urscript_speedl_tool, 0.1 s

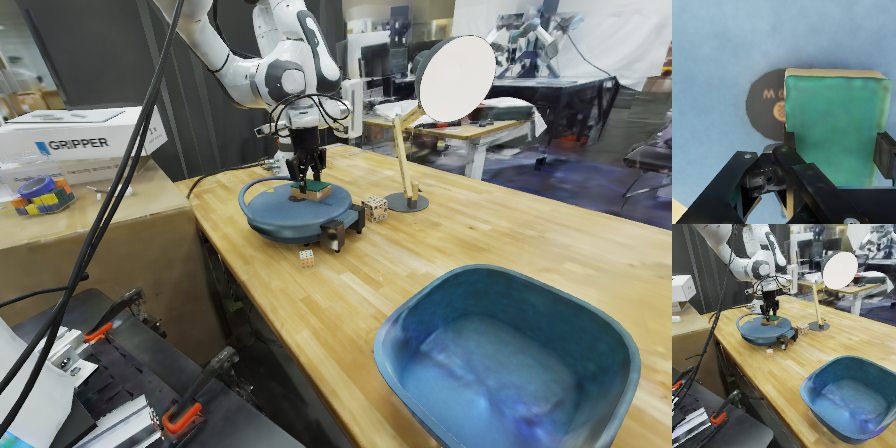R -91 304 777, 1 100 -2, 57 1 82, 56. Camera 423, -3 48 88, 100 6 0

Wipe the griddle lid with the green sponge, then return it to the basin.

speedl(in_tool([-0.132, -0.001, 0.000, 0.00, 0.00, 0.00]), a=5)
rq_move(139)
